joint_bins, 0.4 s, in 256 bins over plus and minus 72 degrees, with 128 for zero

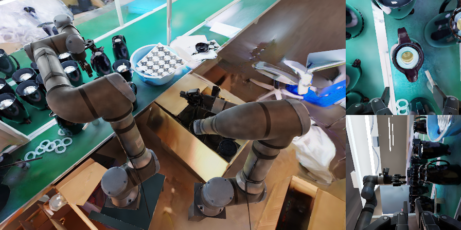R joints -78 -106 -135 55 147 84, 436 -40 321, 36 93 -5, -1 -5 -100, 16. L joints -51 -109 -74 -87 90 81, 570 521 286, 0 0 -100, -67 -74 0, 73. Camera -191 -29 1045, 56 3 -83, 9 -100 2

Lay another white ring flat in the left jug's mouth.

128 128 128 128 128 128 47 128 128 128 128 128 128 214
